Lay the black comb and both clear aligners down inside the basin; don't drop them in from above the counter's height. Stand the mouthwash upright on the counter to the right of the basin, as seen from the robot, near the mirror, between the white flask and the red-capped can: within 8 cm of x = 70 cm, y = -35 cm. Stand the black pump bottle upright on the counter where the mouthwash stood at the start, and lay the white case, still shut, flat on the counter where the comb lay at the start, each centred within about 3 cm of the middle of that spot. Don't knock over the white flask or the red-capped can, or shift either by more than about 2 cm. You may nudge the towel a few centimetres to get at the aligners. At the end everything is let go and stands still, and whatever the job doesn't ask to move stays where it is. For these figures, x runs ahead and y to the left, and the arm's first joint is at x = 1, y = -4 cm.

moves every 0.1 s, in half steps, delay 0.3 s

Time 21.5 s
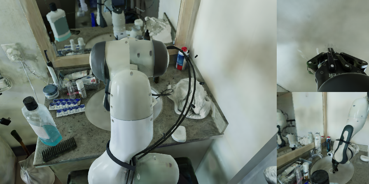C548 R494750428498599513431508429008e495592360

R508510512500500497506
R506506505
R503502503
hold
R497496497
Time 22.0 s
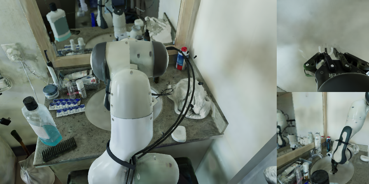C548 R495752430499599514431509428032e495594362

R497496497
R498496496
R501496496
R501496496
R501496496
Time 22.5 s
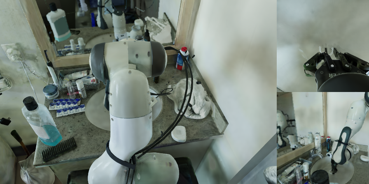C548 R495752431499599514432510428031e494594363

R498496496
R498496496
R498496496
R498496496
R498496496
R498496496
R498496496
R498498496
R498498496
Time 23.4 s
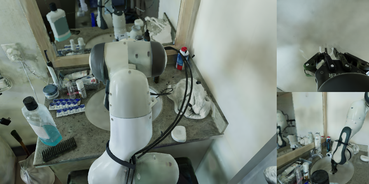C548 R495752431500599514431510428031e494594362

hold
hold
hold
hold
hold
R502478501
